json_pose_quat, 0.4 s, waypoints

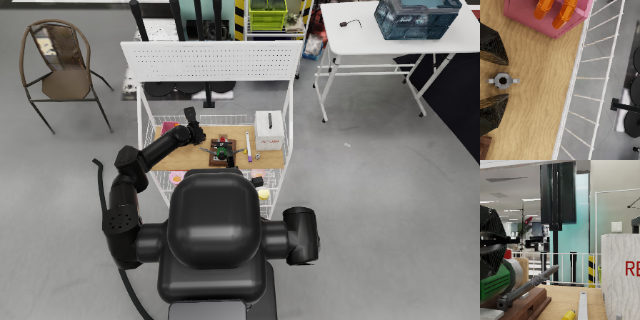R 517 -38 133, 99 11 -1, -1 -1 -100, 5. L 635 133 34, 46 12 -88, 26 -97 0, 36. Camera -196 -49 1268, 50 -3 -87, -3 -100 2
{"right": {"position": [0.517, -0.038, 0.133], "rotation": [0.522, -0.530, 0.472, -0.473], "gripper": 0.005}, "left": {"position": [0.635, 0.133, 0.034], "rotation": [0.029, -0.962, -0.127, -0.241], "gripper": 0.036}}

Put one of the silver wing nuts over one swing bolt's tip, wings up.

{"right": {"rotation": [0.522, -0.529, 0.473, -0.473], "gripper": 0.000}, "left": {"position": [0.635, 0.133, 0.032], "rotation": [0.031, -0.961, -0.131, -0.241], "gripper": 0.032}}
